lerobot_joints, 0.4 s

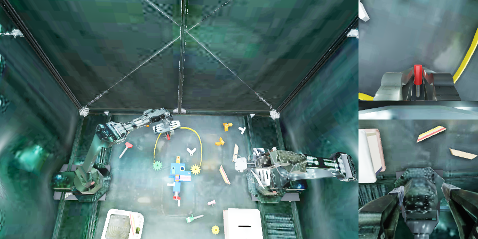R joints -3 -44 30 1 97 -2, -1 -319 275, 0 9 -100, 100 0 0, 50. L joints 39 36 -12 -14 71 -62, 257 62 24, -23 -8 -97, -27 96 -2, 10. Camera -226 20 1231, 44 -2 -90, 1 -100 2
{"right_j1.pos": -3.1, "right_j2.pos": -44.1, "right_j3.pos": 29.7, "right_j4.pos": 1.3, "right_j5.pos": 97.2, "right_j6.pos": -1.9, "right_grip.pos": 96, "left_j1.pos": 38.9, "left_j2.pos": 36.0, "left_j3.pos": -11.8, "left_j4.pos": -14.3, "left_j5.pos": 70.6, "left_j6.pos": -62.3, "left_grip.pos": 19}

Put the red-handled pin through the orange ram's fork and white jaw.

{"right_j1.pos": -3.1, "right_j2.pos": -44.1, "right_j3.pos": 29.7, "right_j4.pos": 1.3, "right_j5.pos": 97.2, "right_j6.pos": -1.9, "right_grip.pos": 98, "left_j1.pos": 38.9, "left_j2.pos": 37.5, "left_j3.pos": -12.0, "left_j4.pos": -14.1, "left_j5.pos": 71.2, "left_j6.pos": -62.1, "left_grip.pos": 0}
